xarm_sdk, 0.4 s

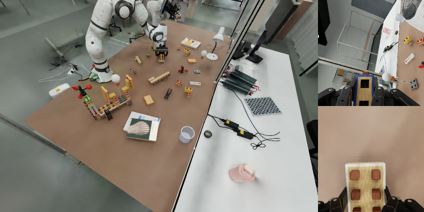R 340 7 35, 2 1 -100, -88 -48 -2, 64. L 407 159 419, 80 -57 -15, -30 -18 -94, 32. Camera 865 -1173 860, -23 55 -80, 89 46 6
right.set_servo_cartesian([340.0, 7.2, 34.7, -178.8, 0.1, -61.3])
right.set_gripper_position(612)
left.set_servo_cartesian([407.2, 158.9, 419.4, -99.0, -18.4, -122.7])
left.set_gripper_position(306)

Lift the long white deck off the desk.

right.set_servo_cartesian([331.3, 0.8, 47.6, -180.2, 0.1, -61.2])
right.set_gripper_position(225)
left.set_servo_cartesian([407.1, 159.1, 419.7, -98.9, -18.4, -122.8])
left.set_gripper_position(3)
